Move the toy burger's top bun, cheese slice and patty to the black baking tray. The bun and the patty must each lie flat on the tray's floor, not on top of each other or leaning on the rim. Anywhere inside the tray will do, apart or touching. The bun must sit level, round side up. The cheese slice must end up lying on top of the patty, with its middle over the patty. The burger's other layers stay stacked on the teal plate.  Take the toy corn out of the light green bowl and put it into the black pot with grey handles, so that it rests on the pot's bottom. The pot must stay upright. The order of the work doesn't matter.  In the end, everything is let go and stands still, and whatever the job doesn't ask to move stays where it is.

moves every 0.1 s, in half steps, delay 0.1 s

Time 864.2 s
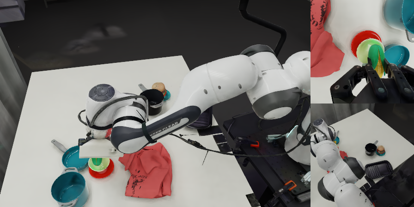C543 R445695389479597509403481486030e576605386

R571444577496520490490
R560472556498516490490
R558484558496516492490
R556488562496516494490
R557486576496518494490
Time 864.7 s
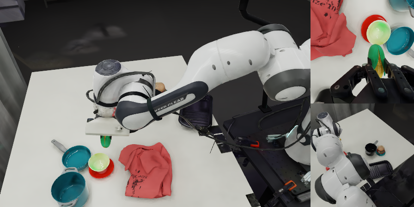C543 R454685401484598510401485494030e581592388

R542486562496516498490
R539486564494516498490
R539490566494516500490
R541492576494516500490
R530492561496514502490
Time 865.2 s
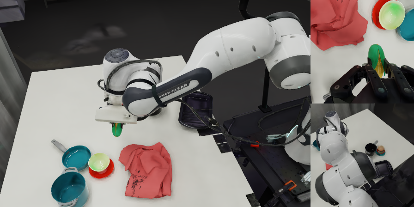C543 R463684414489599510401489502030e584585391

R529490565496514502490
R531490567494514502490
R537490578494514502490
R525490563496512504490
R525490567496512504490
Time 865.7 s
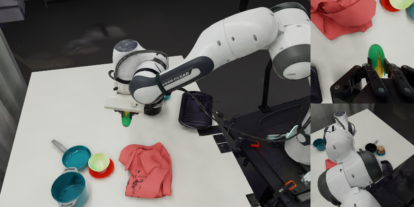C543 R472685426492599509401491511030e587580395

R527490569496514504490
R533490577494516502490
R523488565496512502490
R523488569496512504490
R525488571496514504490
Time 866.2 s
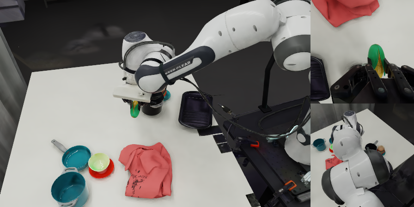C543 R480685439495600508402493518030e590577399

R531488579496516502490
R519488567496512504490
R521488569496512504490
R523488571496514502490
R525488575496514502490
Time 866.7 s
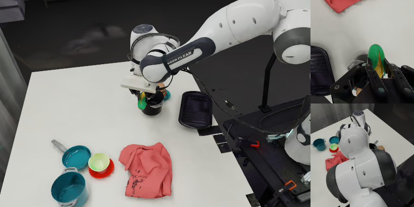C543 R487685451497600506403495525030e591575402

R519488567496512502490
R516490559496510502490
R512490549496510502490
R508490542498510502490
R505490536498508502490
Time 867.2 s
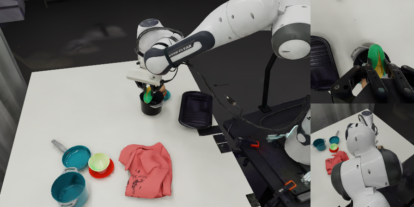C543 R493686461498600505405497531030e592574406

R501490532498506502490
R499488530498506502490
R497488530498506502490
R497488528498506504490
R497488528498506502490
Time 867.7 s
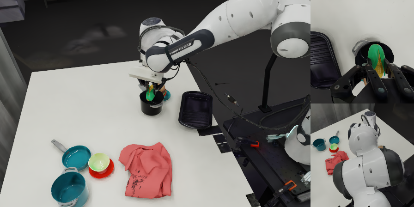C543 R496687465499600505406497534030e592574407

R495488526498506502490
R491486522
R489486518
R489486514
R487486514
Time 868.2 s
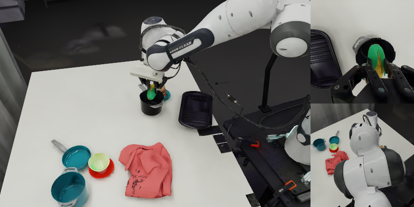C543 R497687467499600505406497535030e593574408

R488488512
R488490510
R492494506
R494498504
R496504502
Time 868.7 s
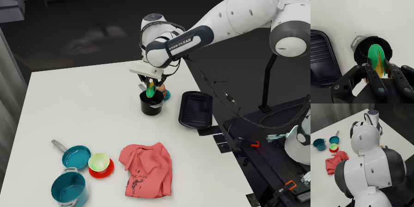C543 R496685468498600504407496536031e593574408

R496506502
R498508502
R498506502
R498506502
hold
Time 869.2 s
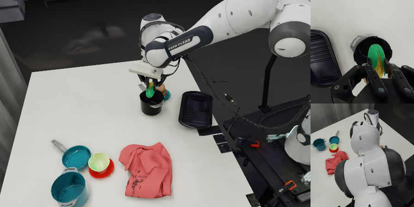C543 R496685468498600504407497536031e592574408

hold
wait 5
R500524500
R500550502
R500572502
R496578504
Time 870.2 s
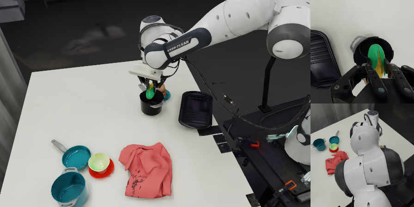C543 R496688468499600503407498537031e591576408

R494572506
R492560504
R490540504502498506490
R490530502502498506490
R490522502502498506490
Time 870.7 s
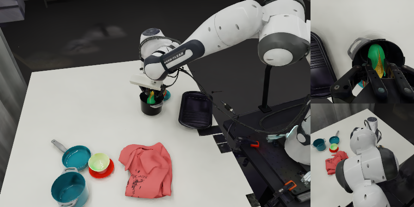C543 R496700469500600504407499537031e587581409

R490522502
R492522502
R492524502
R492524502
R492520502
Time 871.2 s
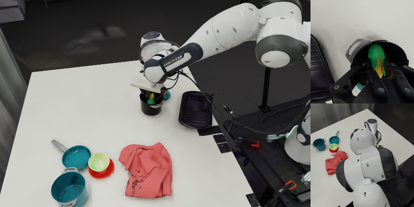C543 R496704469500600504407499536031e586582409

R490514502
R490508502
R490504502
R490504500
R490504500
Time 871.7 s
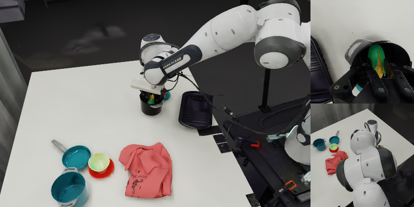C543 R496705469500600504407498536031e585583410

R494504500
hold
hold
hold
hold
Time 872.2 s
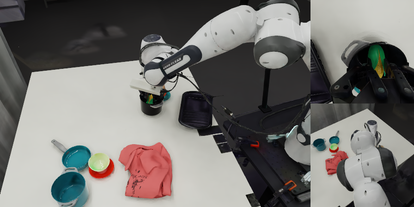C543 R495706469498600504407496536031e585583410

R504500498
R504500498
R504500498
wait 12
R502498498500500500516
R502498500500500500516
R502498500500500500516
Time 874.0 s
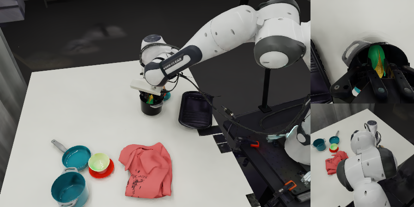C543 R495706469498600504407496536034e585583410

R500500500500500500508
hold
hold
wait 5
R500464502
R500430502
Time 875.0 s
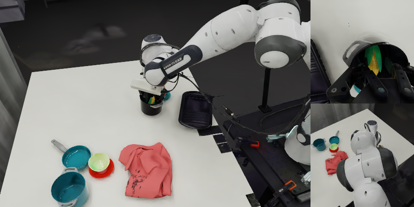C543 R495706469498600504407496536046e586582410

R507394522502510494540
R520372541502522488540
R529400565503530482539
R531438581505534480529
R528476587505534480519
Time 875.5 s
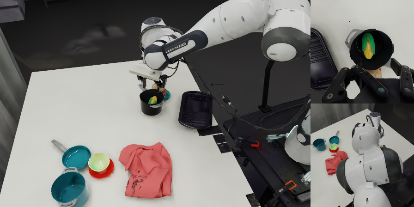C543 R497689475499600505410497543074e589578410

R521498579507528482510
R513516569507526482500
R508526556507522482500
R504528546507520484500
R502524540507516484500
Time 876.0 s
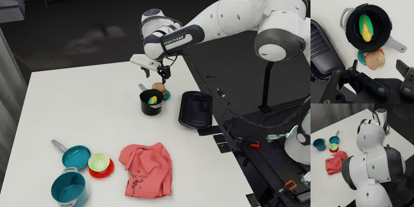C543 R502688486506600506417502556088e588580414

R501520534507514486500
R501514530504514488500
R501512528504514488500
R503512528504512488500
R503512526504512488500
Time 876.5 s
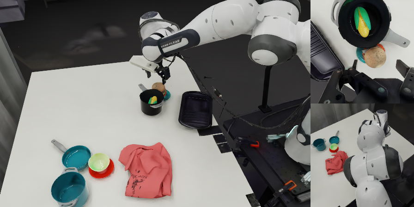C543 R503691490509599507421503561088e585584416

R501510522504510490500
R499506518504510490500
R497504514502508490500
R498502512502506492500
R498500512502506492500
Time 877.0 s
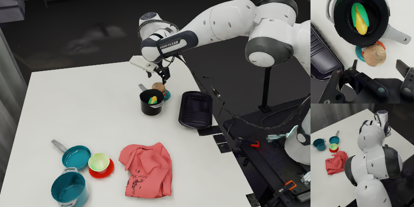C543 R503693492511599507422504563088e584586416

R498502510502506492500
R496500510502504494500
R494498508
R494496506
R496496502
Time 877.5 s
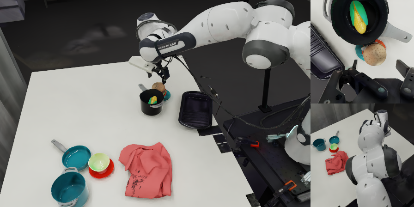C543 R503693493514599507424506565088e583589417

R498496500
hold
hold
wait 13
R506520500
R508536502
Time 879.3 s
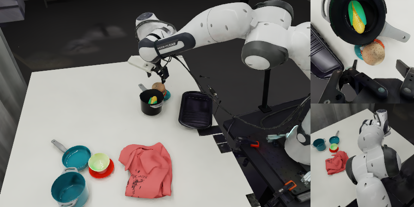C543 R503693494515599508424506565088e582589418

R506546504
R500544506
R494544510
R490540512
R488536512
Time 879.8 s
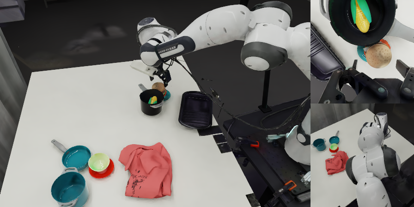C543 R506698493517598507425508565088e582590418

R488534512500498504500
R488532512
R486532511
R483532513500498506500
R482526511502498506500
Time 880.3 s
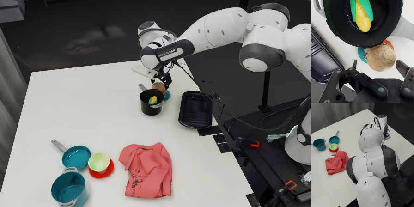C543 R507703494518598506425510566088e581592418

R480522511502498506500
R478516509502498508500
R478514509500498508500
R478512509500498508500
R480512509500498506500
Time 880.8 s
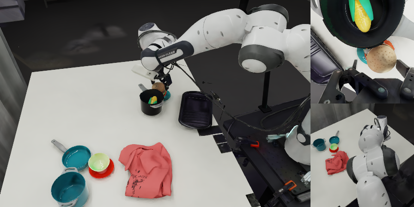C543 R507704494518598507425509566088e581593419

R484512509
R486508507
R490506506
R492502504
R496498502
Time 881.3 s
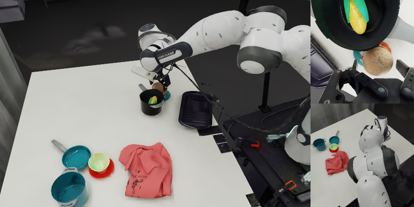C543 R505706495515599507424507565088e580594419

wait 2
R502498496
R504500496
R504500496
R504500496
R504500498
R504500498
R504500498
R504500498
R504500498
R504500498
R504500498
R504500498
hold
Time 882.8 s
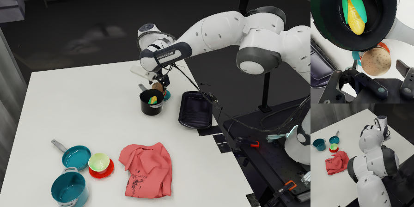C543 R505706495515599507424507565088e580595419

hold
hold
R502498500500500500460
R502498500500500500460
R502498498500500500460
R502498498500500500460
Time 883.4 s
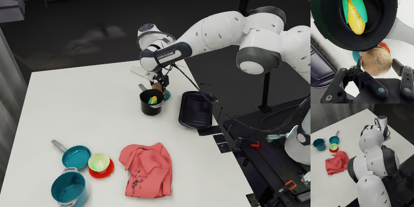C543 R505706495515599507424507565069e580595419

R502498498500500500460
R502500498500500500460
R502500498500500500460
R502500498500500500460
hold
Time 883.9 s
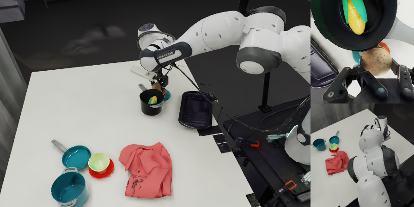C543 R505706495515599507424507565063e580594419

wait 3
R502474500
R502448502
R508406496500498504490
R514372493498496504490
R535356473498496504490
R552356456498496504490
R565386439498496504490
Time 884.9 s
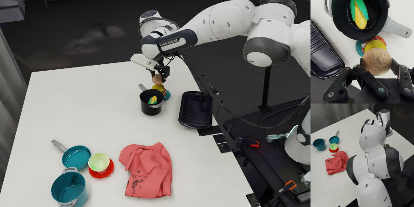C543 R506689495513599506424506564063e585585417

R571416429498494504490
R573438427498494504490
R573458429500496506490
R569468433502498508490
R567474433502498508490
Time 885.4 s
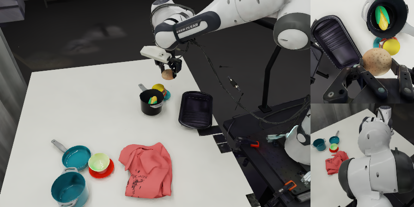C543 R518676482512599503422508562063e599568410

R567480433504500510490
R563484434504502510490
R563488434504502512490
R559496436504502512490
R556504440503502514490
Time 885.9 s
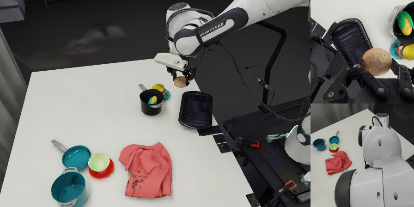C543 R531676467511599501420508559063e614558407

R552508442503502514490
R546522450503504514490
R540534458501504514490
R533542465501504514490
R523554477503504514490
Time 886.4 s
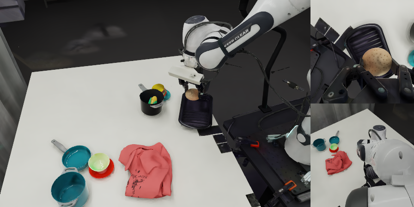C543 R543684454508600500418507557063e626552408

R511558486503504514490
R500556492504504512490
R490544504504504512490
R481540515506504510490
R475536523506502510490
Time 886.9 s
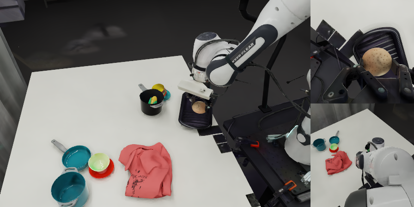C543 R550696447505600498418505557063e625553407

R473532527506502508490
R473526531506502508490
R473520533506502508490
R473516535506502508490
R473514533506502508490
